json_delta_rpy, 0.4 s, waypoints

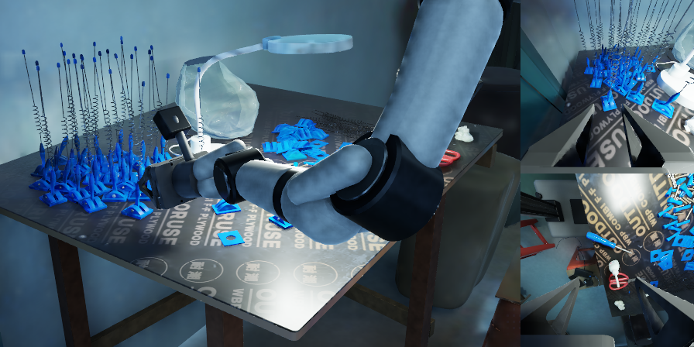R 314 -177 147, 4 0 -100, 100 1 4, 89. L 550 276 79, 94 0 -34, -1 -100 -1, 42. Camera -210 805 486, 64 -65 -40, -71 -70 -1

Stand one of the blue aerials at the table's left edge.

{"left": {"position": {"x": -0.2, "y": 1.2, "z": -4.3}, "rotation": {"roll": -1.1, "pitch": -0.2, "yaw": 0.0}}}
